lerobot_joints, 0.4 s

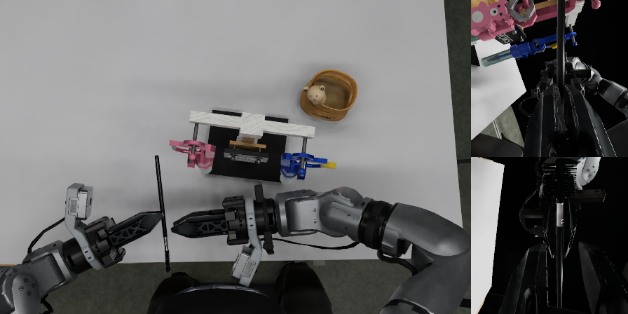R joints -53 -43 79 -4 -63 -18 -31, 172 76 171, -10 99 -5, -26 3 96, 25. L joints 9 35 22 -11 -75 71 -51, 185 109 173, 42 -90 8, -28 -5 96, 5. Camera 109 0 1028, 18 0 -98, -1 -100 0
{"right_j1.pos": -53.4, "right_j2.pos": -42.6, "right_j3.pos": 78.7, "right_j4.pos": -4.4, "right_j5.pos": -62.8, "right_j6.pos": -18.4, "right_j7.pos": -31.1, "right_grip.pos": 31, "left_j1.pos": 9.3, "left_j2.pos": 35.1, "left_j3.pos": 22.2, "left_j4.pos": -11.3, "left_j5.pos": -75.2, "left_j6.pos": 70.9, "left_j7.pos": -51.5, "left_grip.pos": 6}

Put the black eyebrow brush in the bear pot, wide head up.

{"right_j1.pos": -53.7, "right_j2.pos": -39.3, "right_j3.pos": 79.0, "right_j4.pos": -3.2, "right_j5.pos": -62.5, "right_j6.pos": -17.4, "right_j7.pos": -29.1, "right_grip.pos": 31, "left_j1.pos": 9.3, "left_j2.pos": 35.1, "left_j3.pos": 22.2, "left_j4.pos": -11.3, "left_j5.pos": -75.2, "left_j6.pos": 70.9, "left_j7.pos": -51.5, "left_grip.pos": 0}
